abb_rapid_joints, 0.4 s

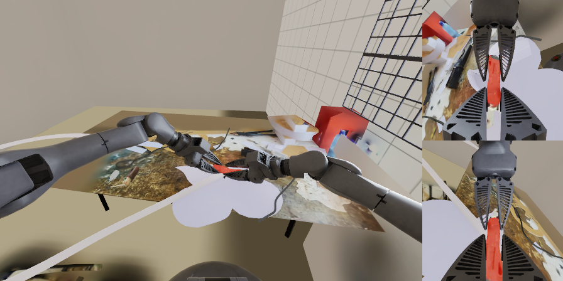R joints -52 -54 -33 -107 12 -9 36, 451 -47 120, 50 72 -48, 83 -25 50, 34. L joints 13 47 65 -91 -8 3 -53, 460 -3 123, 23 -66 -71, -84 24 -49, 29. Base. Camera -119 26 599, 86 0 -50, 0 -100 1
T_ROB_R: MoveAbsJ [-51.7,-54.4,-32.6,-107.2,11.9,-9.4,35.6], vmax, fine, tool0;
T_ROB_R: g_MoveTo 34.4;
T_ROB_L: MoveAbsJ [13.0,47.4,65.1,-90.7,-8.3,2.9,-53.4], vmax, fine, tool0;
T_ROB_L: g_MoveTo 29.0;
Set_base [0.0,0.0,0.0];

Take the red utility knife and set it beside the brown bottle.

T_ROB_R: MoveAbsJ [-51.7,-54.5,-32.5,-107.3,11.9,-9.8,35.9], vmax, fine, tool0;
T_ROB_R: g_MoveTo 60.2;
T_ROB_L: MoveAbsJ [12.8,47.4,65.0,-90.7,-8.3,3.4,-53.0], vmax, fine, tool0;
T_ROB_L: g_MoveTo 0.0;
Set_base [-0.1,0.1,0.0];
